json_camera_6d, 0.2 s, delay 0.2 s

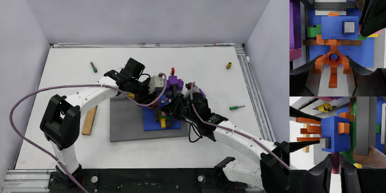R 89 53 928, -55 -31 77, 70 32 63, 14. L 27 16 953, 72 31 62, 7 86 -51, 40. Camera 954, 0 -52 -86
{"right": {"position": [0.089, 0.053, 0.928], "rotation": [0.446, -0.894, -0.039, 0.702, 0.323, 0.634], "gripper": 0.014}, "left": {"position": [0.027, 0.016, 0.953], "rotation": [0.691, -0.412, -0.594, 0.075, 0.858, -0.508], "gripper": 0.040}}

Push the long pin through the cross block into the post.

{"right": {"position": [0.090, 0.051, 0.929], "rotation": [0.446, -0.894, -0.039, 0.702, 0.323, 0.634], "gripper": 0.000}, "left": {"position": [0.027, 0.017, 0.952], "rotation": [0.689, -0.413, -0.596, 0.071, 0.856, -0.511], "gripper": 0.000}}
